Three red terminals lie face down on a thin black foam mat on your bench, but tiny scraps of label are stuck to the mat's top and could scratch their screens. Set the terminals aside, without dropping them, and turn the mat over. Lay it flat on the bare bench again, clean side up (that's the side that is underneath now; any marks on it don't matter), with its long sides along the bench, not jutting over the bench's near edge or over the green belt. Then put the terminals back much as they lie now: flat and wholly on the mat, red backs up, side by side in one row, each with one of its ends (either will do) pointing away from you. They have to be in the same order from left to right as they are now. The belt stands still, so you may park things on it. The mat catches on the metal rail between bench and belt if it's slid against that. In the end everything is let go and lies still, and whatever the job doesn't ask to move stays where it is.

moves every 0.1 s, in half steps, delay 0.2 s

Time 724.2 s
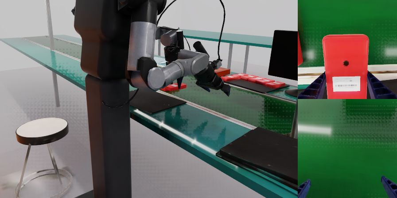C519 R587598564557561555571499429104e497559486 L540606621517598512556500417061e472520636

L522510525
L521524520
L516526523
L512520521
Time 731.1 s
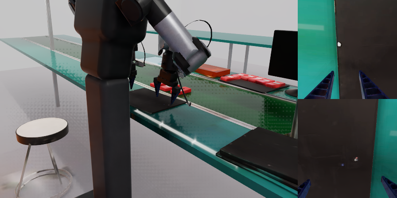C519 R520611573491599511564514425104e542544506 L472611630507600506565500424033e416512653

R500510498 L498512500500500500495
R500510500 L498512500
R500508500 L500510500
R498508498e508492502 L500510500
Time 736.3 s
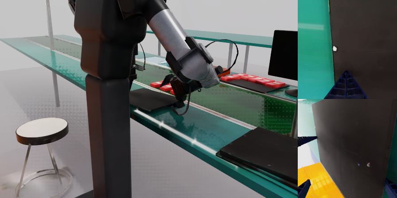C519 R520606574446553565535585460104e536543476 L472616630506600506565500424000e417515652

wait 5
R500496500504500503460
R500494498507500505460
R500488498509500508460 L500492502
R500482500510500510460 L498482502
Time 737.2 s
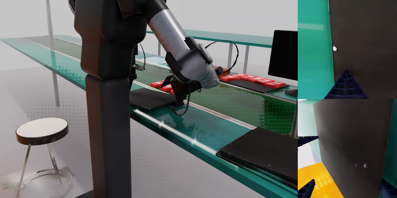C519 R520605574445551566534586461082e536543476 L472616630506600506565500424000e417515652

R502482500511500508460 L488462518
R507486497509500508460 L482448541504500499500
R505486497507500505472 L483448548505500497500
R507482495509500508489 L485460544503500496500
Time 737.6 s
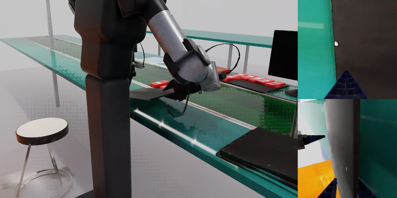C519 R519602574441542569528591468020e534544477 L470611632506600505565500424000e415511653

R509476494512500511493 L488468553505500495500
R510474492512502511494 L489476555505500495500
R510472492513502509500 L490482553505500497500
R506468491513502509500 L490486553504498499500
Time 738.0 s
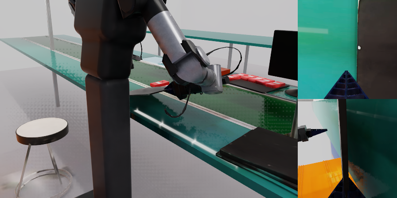C519 R520596573438532572521595476005e533545477 L468603641510599507564499423000e409500654

R502464490512502511500 L490486553504498499500
R494460489512504511500 L492488549505498497500
R490458490512506511497 L491488547505498497500
R486460489511506508497 L490490541
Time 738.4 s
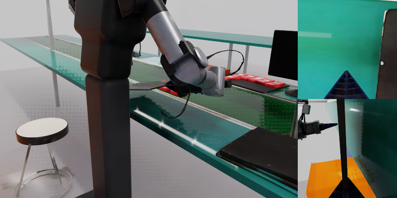C519 R520589572438520575513598484004e532545475 L467601651513599509564499423000e407494653

R488462489511506506497 L492490539504498499500
R488466489509506506497 L493490535
R488472489507504505497 L492492529
R491480492506504503497 L493494523
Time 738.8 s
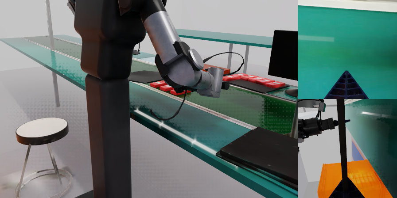C519 R517580570440510579506600492004e527546471 L466599658515598511564499423000e405490653

R495484495504504501497 L496494520504498499500
R497484495504502501497 L496494520
R497486495504502503497 L495494515
R499494496 L494496511
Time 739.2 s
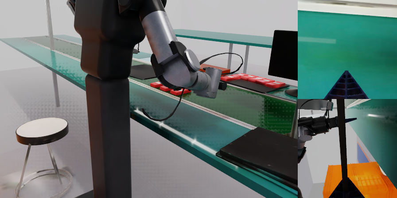C519 R515576569442504581503600496004e523546467 L466598661515598512565500424000e404489652

L495496513
L497496516
L497496516
L497494514
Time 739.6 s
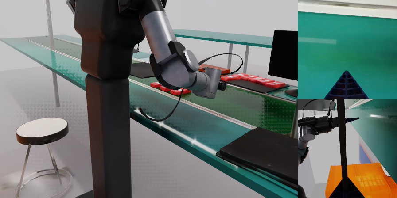C519 R514574568442503582501600497004e522546466 L465597663515598512565500424000e404488652

L497494516502500498500
L497494514
L495498507
L495500503
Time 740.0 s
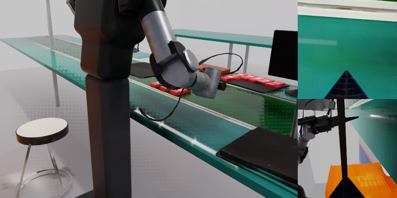C519 R515574568442503582501600498004e522546466 L465597665516598513564499424000e404488652

L495498503
L495498503
L495498503
L495500503
L495500503
L497500504
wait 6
R500500500475502536497 L520498510500502500540
R500500500448502571497 L541496518500502500540
R500502500439502584498 L557494521502502498540
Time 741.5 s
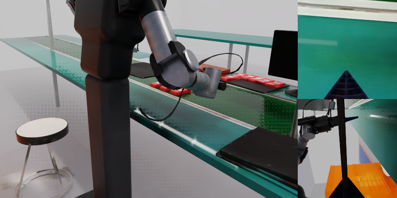C519 R515574568443503582496600494004e523545466 L465597666516598513564500424005e404488652

R500500502441502584498 L555494523502502498540
R498502500441504584497 L555496523500504500540
R498502500439504584497 L555494523500502500528
R498502500439502584497 L557494523502502498511
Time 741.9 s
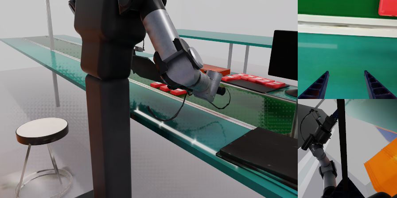C519 R515574568442503582441568456004e526543466 L475596670516598513563500422065e410494654

R498502500441502584497 L555494523
R498502500441502584497 L555494523500504498500
R496502499439502584497 L555494523
R496500501441502582497 L555496523
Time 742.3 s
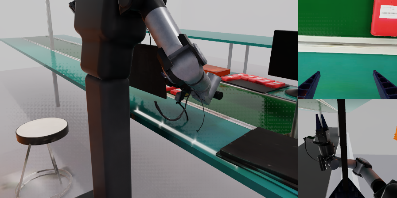C519 R515574568442504582418496443004e529540464 L486596674517598513561500421084e418499656

R496498499441502582497e509482487 L555494521502502500500
R496500499441502584497 L553494520
R496498499441504584497 L553494522500504498500
R494502499439502584497 L551496522
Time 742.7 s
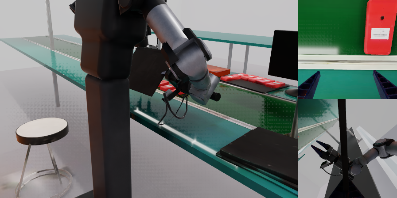C519 R515573568442504581443427463004e532536461 L497595678517598513560500420084e427504656

R496498499441502584497 L550496524502502500500
R496518501459502541497 L542508506
R495540503478498498497e504498501 L527520489
R495546505484498489497e500504502 L520528479
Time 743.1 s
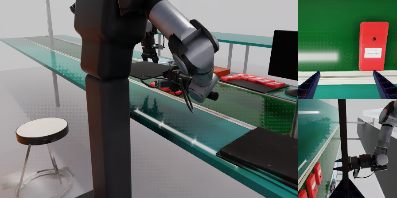C519 R515574568442505581495400502004e536531460 L507594682518597514558501419084e437507655

R498542508486502489497 L522526480e518528489
R495546505484500489497 L524526480e518528489
R499546504484498489497 L521526478
R500546502484498489497 L520524481
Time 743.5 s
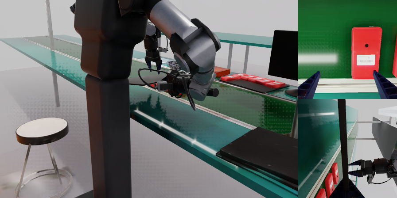C519 R515584569443520580488402516004e537530460 L512600679518597514558501418084e441511654

R500542500488500489497 L518522483
R498534500491500492497 L515516487
R498528500491500494497 L512512490
R498526500493500495497 L509510494
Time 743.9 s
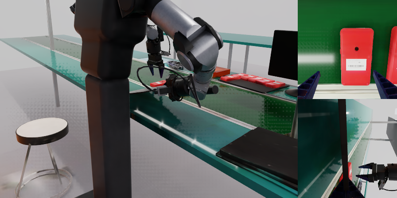C519 R515593569445532577481405525004e540529461 L515604675518598514558501419084e445515652

R498522498494498497496 L509508494
R500522498494498497496 L507506495
R498520498494500497495 L507504495
R498518498494500497495 L507504495
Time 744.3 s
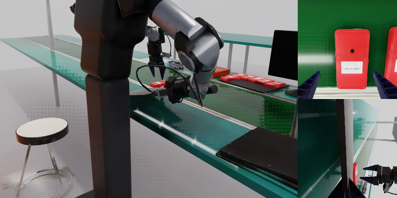C519 R515597569445537575478407529006e541529463 L517606673518598514558501419084e447516651

R498518500494500497494 L509504496
R500516500 L507504495
R498512498 L504502499
R498508498
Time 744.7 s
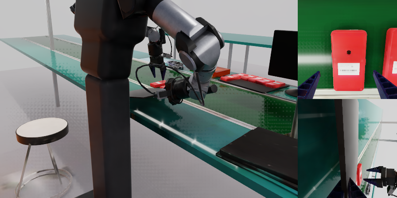C519 R515600569446540574477408532008e541529463 L518607673518598514558501419084e448517650

R500506500
R500504500
R498504498
R498504498
R498504500
hold
R498504500
R498504500
R498504498
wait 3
R500508500495500495540 L500506498
R500516502489500492540 L500510498
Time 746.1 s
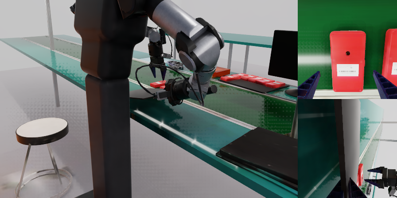C519 R515601569446540574476409533009e542529464 L518607672518597514558501419084e448517650

R497514506488498489533 L498512498498500500500
R497518506486498489513 L496514497
R495520505487500491500 L496514497498500500500
R495522507489500492500 L500514498
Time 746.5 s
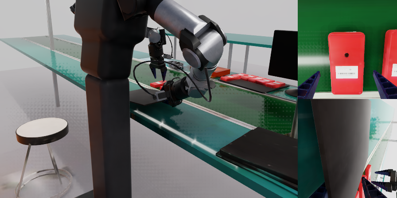C519 R515605569449550570471413540049e545527466 L519609672518597514558501418084e449518650

R495520503491498494500 L498514500
R500514502493498495500 L498514500
R505510495 L498514502
R508504489 L498514502
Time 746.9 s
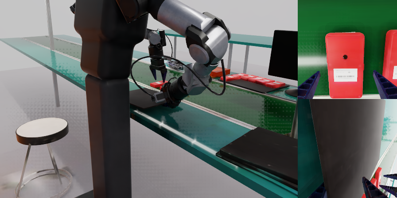C519 R514610570452558566466419547050e549525470 L519611672519597513557500418084e449519649

R516500479 L498514500
R522498472 L498514500
R530492463 L500512502
R535486456502502502500 L500512502
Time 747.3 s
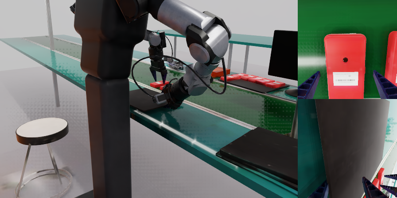C519 R516611567453559565464419547050e549524468 L519613672519597513557500418084e450520648

R537470454513502509500 L500512502
R532458459518502514500 L498512500
R529464467514504513500 L498508502
R522466480512502511500 L498506500
